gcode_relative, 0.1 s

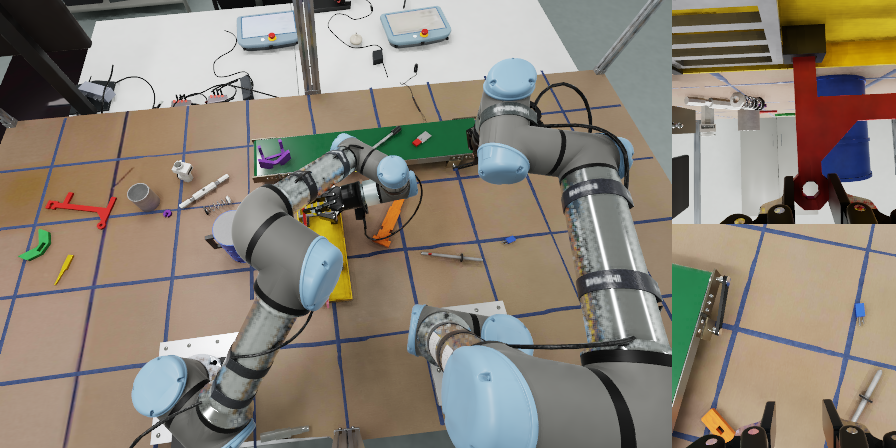R 406 -413 304, 7 -24 -97, -97 -26 -1, 35. L 448 41 119, 0 97 -25, -100 0 0, 26. Camera -36 -11 1019, 42 -3 -91, -11 -99 -2

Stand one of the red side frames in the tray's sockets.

T1 G91 G1 X0.0 Y0.0 Z0.0 A0.0 B0.0 C0.0 S33.8
T2 G91 G1 X0.0 Y0.0 Z0.0 A0.2 B0.0 C0.0 S5.5
